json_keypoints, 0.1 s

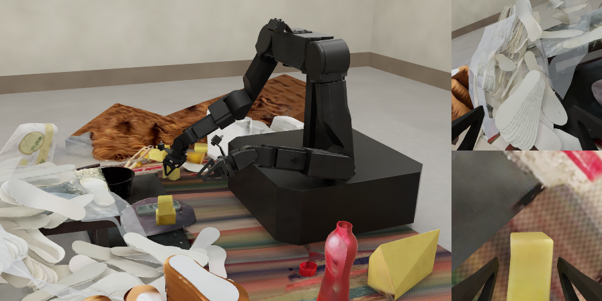R 373 -524 34, 28 -27 -92, -71 -71 -1, 67. L 448 219 311, 94 -1 -33, -11 -95 -29, 99. Camera 909 1684 962, -32 -88 -34, -94 35 0
{"right": {"points": [339.5, -491.1, 144.2, 403.5, -492.9, 33.8, 341.8, -554.2, 33.3]}, "left": {"points": [334.5, 220.6, 351.0, 441.0, 162.2, 294.3, 454.6, 275.8, 328.7]}}

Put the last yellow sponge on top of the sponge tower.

{"right": {"points": [339.4, -491.2, 144.2, 389.3, -507.8, 33.8, 355.9, -541.1, 33.7]}}
